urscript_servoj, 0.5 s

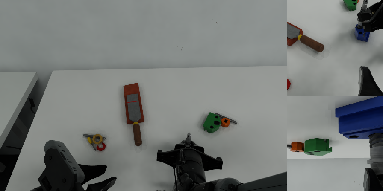R joints 65 112 -48 -86 54 -35, 305 -67 67, 80 -15 -58, 18 98 0, 16. L joints -21 51 -12 84 -25 -68, 197 121 160, 55 -67 -51, -77 -63 0, 26. Camera 25 29 580, 67 2 -74, -2 -100 -5
servoj([1.1295, 1.9529, -0.8341, -1.4963, 0.9408, -0.6147]) # right
rq_move(213) # right
servoj([-0.3631, 0.8957, -0.2180, 1.4609, -0.4435, -1.1873]) # left
rq_move(190) # left

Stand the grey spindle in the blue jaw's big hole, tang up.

servoj([1.1251, 1.9971, -0.8274, -1.5437, 0.9358, -0.5503]) # right
rq_move(255) # right
rq_move(188) # left
